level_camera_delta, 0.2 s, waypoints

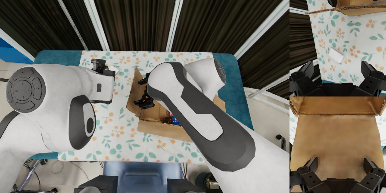R -29 560 232, -67 74 12, -18 0 -98, 85. L -153 486 250, 10 86 49, -16 50 -85, 85. Camera 848, 0 93 36, 100 0 0

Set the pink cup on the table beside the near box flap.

R519510503488507484500 L500500500500500500500
